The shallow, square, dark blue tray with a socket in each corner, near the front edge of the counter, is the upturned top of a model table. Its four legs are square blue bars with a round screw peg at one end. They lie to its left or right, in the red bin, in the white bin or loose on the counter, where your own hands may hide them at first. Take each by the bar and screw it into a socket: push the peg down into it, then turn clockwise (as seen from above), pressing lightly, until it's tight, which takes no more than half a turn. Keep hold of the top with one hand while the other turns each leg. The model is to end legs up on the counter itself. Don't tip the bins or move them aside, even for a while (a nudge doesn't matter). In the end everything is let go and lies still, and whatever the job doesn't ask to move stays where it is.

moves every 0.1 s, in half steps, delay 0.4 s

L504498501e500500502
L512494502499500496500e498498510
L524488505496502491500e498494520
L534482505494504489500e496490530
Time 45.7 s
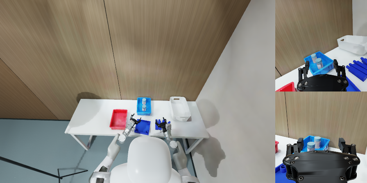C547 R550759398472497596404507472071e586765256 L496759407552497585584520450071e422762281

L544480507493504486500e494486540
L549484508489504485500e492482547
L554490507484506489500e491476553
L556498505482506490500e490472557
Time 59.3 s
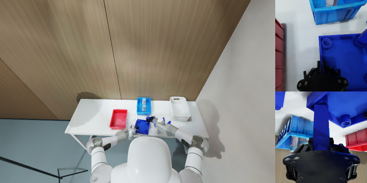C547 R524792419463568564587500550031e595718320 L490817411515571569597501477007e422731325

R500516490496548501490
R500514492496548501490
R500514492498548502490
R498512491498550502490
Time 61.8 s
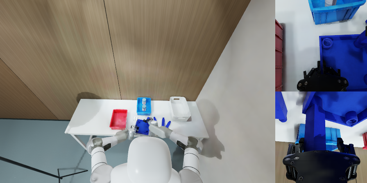C547 R522794418477570567595501531065e589722321 L491817411516571569597501477006e423731325

R509498506502452498493
R507502506500476498484
R505502507501496496488
R500502500500500498493
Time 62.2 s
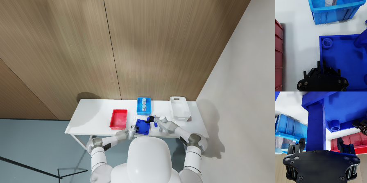C547 R522794418445570545564501576064e591715322 L491817411516571569597501477006e423731325

hold
hold
hold
hold
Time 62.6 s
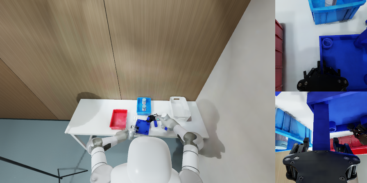C547 R523794419440571537552500585049e586714325 L491817411516571569597501477006e423731325

R500500498500500500460
R500500500500500500460
R504500501500500500463
R502500500500500500470
R502500500500500500470
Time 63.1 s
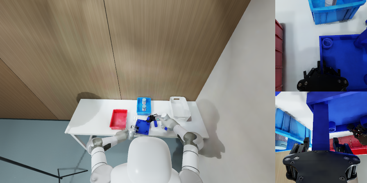C547 R523794418440571537552500586043e586714325 L491817411516571569597501477006e423731325

R502500500500500500470
R502504498500510500490
R505510497500520500490
R505512495500536500490
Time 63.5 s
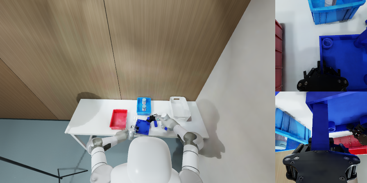C547 R523794418439571537552500586031e586714325 L491817411516571569597500477006e423731325

R506514493498546500490
R506514491498548500490
R506514491498548500490
R504514491496548499490
R500500500500500500490
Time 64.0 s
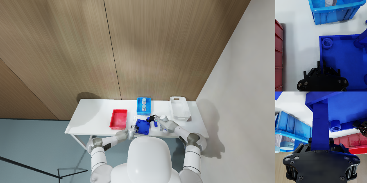C547 R523794419447570549567500574031e591715323 L491817411516571569597501477006e423731325

R500500500500500500469
R506502499498512500470
R500502498500508500470
R500502500500500500470
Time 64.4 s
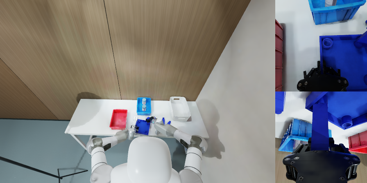C547 R524794420463569562586500552031e593718320 L491817411516571569597501477006e423731325

hold
hold
hold
hold
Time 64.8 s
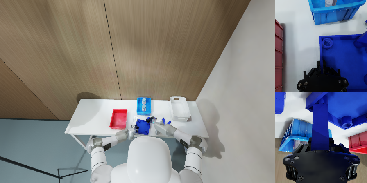C547 R524794420465569563587500550031e593719320 L491817411516571569597501477006e423731325

R500500498500500500525 L500500500500500500519
R500500500500500500525 L500500500500500500519
R500500500500500500522 L500500500500500500516
R498500500500500500505
R498500498
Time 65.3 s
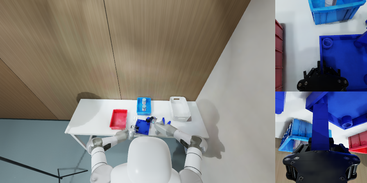C547 R524794420464569563587500550032e593719320 L491817411516571569597501477007e423731325

hold
hold
R510482482499504506500 L498476489
R520462463496506511500 L496452479500502498500
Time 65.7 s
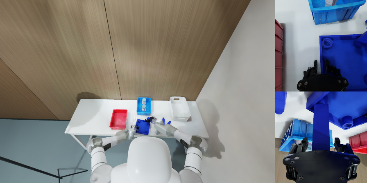C547 R524794420465570563587499549054e594719320 L491817411516571569597501477024e422731325

R527470448490518531500 L496428469509506486500
R524484442486528546500 L494422458515510475500
R525518440477538563500 L500446443530518465500
R522534443471546574500 L507470434543522458500
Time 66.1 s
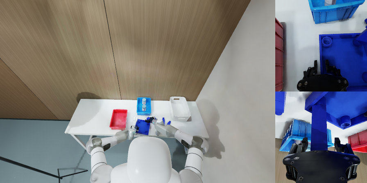C547 R525792417464569562588502548054e597719318 L491814409516571568597501477024e420730324

R521542455467554573500 L517496416555514469508
R518540463465556570500 L528494412565504481508
R515532477465558568500 L553496429552492496508
R517528485464560566500 L558494457537478508500
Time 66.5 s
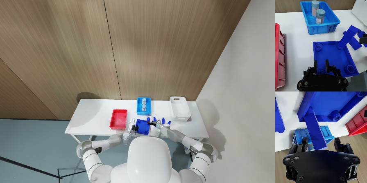C547 R529791406453562563588541525054e609723307 L493799401537551577593486465024e407729317

R516520493464562564500 L553500482521482506500
R513516495462562564500 L537526491507490507500
R509512498462562564500 L512522500503494507500
R510508502462562564500 L509506498
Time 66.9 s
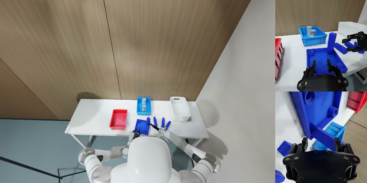C547 R533798400452553569555580477054e612734296 L498796388538512592592494462033e410740310

R510508502461564561500
R511506504461566559500
R505506505462566557500
R505508505460568555500
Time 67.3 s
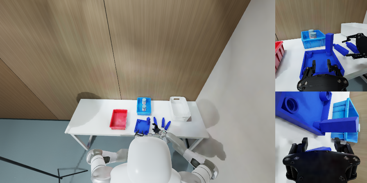C547 R537801400461553575496581441054e609743289 L503799387531508595595500469034e420747311

R505506507463574552500e400568481
R505508507466576548500e372566486
R503514507470570545500
R508516512474566536500
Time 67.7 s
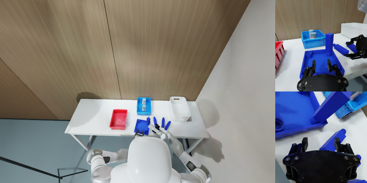C547 R540804400474562574437547438054e599753285 L503799387531508595595501469034e420747310

R510516518483548525500
R507514524488532518500
R513506517494518507500
R500498508499506504500e502496509
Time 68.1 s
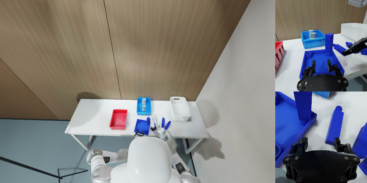C547 R542806402490573568404511474054e577763283 L504798387531508595595500469034e420747310

Re514498503
R505498503
R502498502
hold
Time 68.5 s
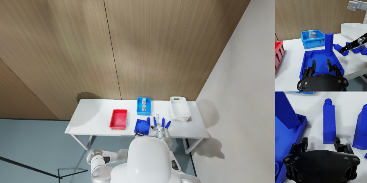C547 R543808405496577564400500494054e564764286 L504798387531508595595500469034e420747310

hold
hold
hold
hold
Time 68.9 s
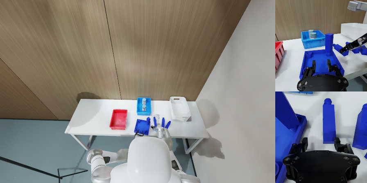C547 R544808405496577564400500494054e566764287 L504798387531508595595500469034e421747310

hold
R517504518 L503526507
R532508535 L506552511
R528520532 L507558514
R512532521 L507548516
R502534509e518490514 L505534515
R501528506e520492512 L503526513
R505524505 L504522511
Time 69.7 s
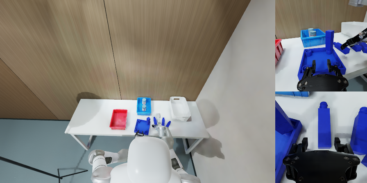C547 R547810409496576564400500494054e568762289 L504804388531507595595500469034e424749310

R499526504 L502524511
R500516502 L499522504
R500506500 L494520499
L493520494
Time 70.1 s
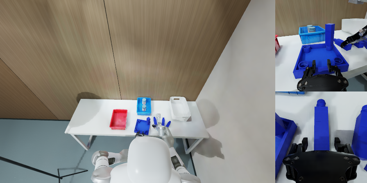C547 R548816412496576564400500494054e570761292 L506811391531507595595500468034e430752309

L491520494
L491520494
R498500500500500500460 L493518494
R498500500500500500460 L493518494
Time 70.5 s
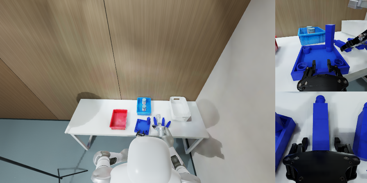C547 R548818412496577564400500494054e570760293 L507811393532505595595500468034e433753309

R500500500500500500460 L491520494
R500500500500500500470 L491520494
R500500500500500500470 L493518494
R500500500500500500470 L493518494
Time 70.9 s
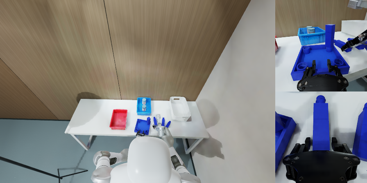C547 R548818412496577564400500494037e570760293 L507811393532505595595500468034e433753309

L491520494
L491520494
L493518494
L493518494
L491520494
L491520494
L493518494
L493518494
R500474498502496498490 L491522494
R501450494505492495490 L491524494
R506412501520470482490 L491526494
R507390506533452468490 L491528492495498503500
R507390514542442454490 L491530492495498503500
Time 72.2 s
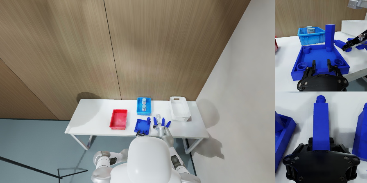C547 R548817412496577564400500494031e572760293 L507811393532505595595500468034e433753309

R496400520545436448490 L492532490493498505500
R487414524542436443490 L490532490493498505500
R484424527541438439490 L490532490493498505500
R468434528540438437490 L488532489493498505500
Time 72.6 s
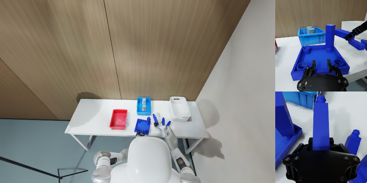C547 R548799413490566575406519471031e584758291 L507811393532503595595499468034e434753309

R464446527536440436490 L488532487493498507500
R452460525532440435490 L488532487493500507500
R450466524532442433490 L488532487493500505500
R445474519532442433490 L488532487493498505500
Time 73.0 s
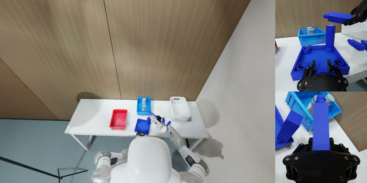C547 R544782418476547585444565448031e601746294 L507811394532503595595499468034e434754309

R443482517532442433490 L488532487493498505500
R440490512532442433490 L488532487493498507500
R441494510532444433490 L488532487493498507500
R439498508534442435490 L488532487493498507500
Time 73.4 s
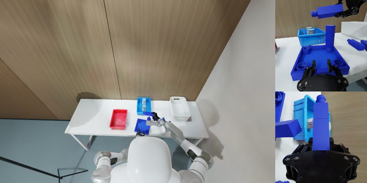C547 R534775423460542581505590456031e605734304 L507811394532503595595499468034e434754309

R437498507535440438490 L488532487493498505500
R442506504535438440490 L488532487493498505500
R442508502535436440490 L488532487493498505500
R447516501534436444490 L488532487493498507500
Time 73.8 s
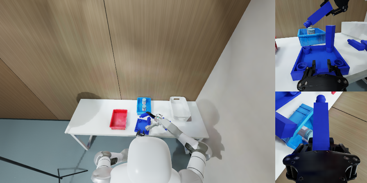C547 R521774424448547572560579492031e600724313 L507811394532503595595499468034e434754309

R447518501536434446490 L488532487493498507500
R455526501532438454490 L488532487493498507500
R459528500528444461490 L488532487491498504500
R475536501520462473490 L488532487491498504500
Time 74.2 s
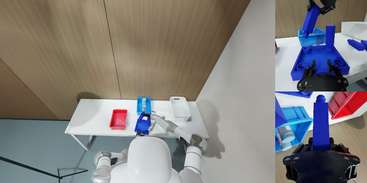C547 R508776424440555558580542543031e590715322 L507811394532503595595499468034e434754309

R483538503511476484490 L488532487493498507500
R494526501506490493490 L488532487493500507500
R498510500 L488532487493500507500
L488532487493498507500
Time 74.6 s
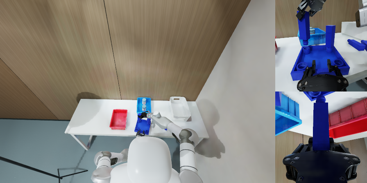C547 R499781424436563544561506579031e577710328 L507811394532503595595499468035e434754309

L488532487493498505500
L488532487493498505500
L488532487493498505500
L488532487493498507500
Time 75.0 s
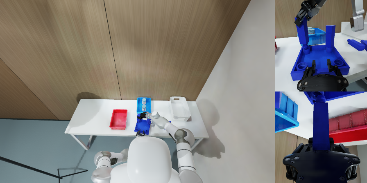C547 R498785424436564542555500584031e571711329 L507811394532503595595499468035e434754309

L488532487493498507500
L488532487493498507500
R503504507 L488532487493498507500
R505506513 L488532487493498505500
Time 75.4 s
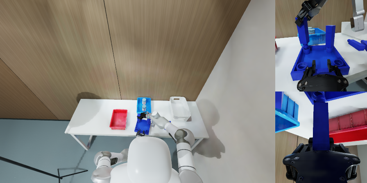C547 R498785424436564542555500583031e571712329 L507811394532503595595499468035e434754309

R505506513 L488532487493500505500
R501510506 L488532487493500507500
R500516502 L488532487493498507500
R496520499 L488532487493498507500
R498520500 L488532487493498505500
R500514500 L488532487493498505500
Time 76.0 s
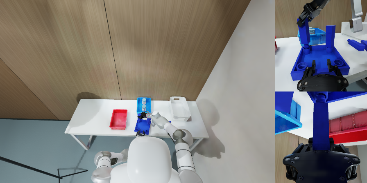C547 R499786426436564542555500583031e568713329 L507811394532503595595499468035e434754309

R500514502 L488532487493498507500
R498518502 L488532487493498507500
R498514502 L488532487493500507500
R498514502 L488532487493500507500
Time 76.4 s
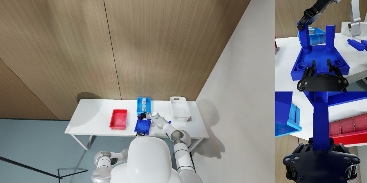C547 R499790426436564542555500583031e566716329 L507811394532503595595499468035e434754309

R498518502 L488532487493498505500
R500500500 L488532487493498505500
R500500500500500500490 L488532487493498505500
L489532485493498505500
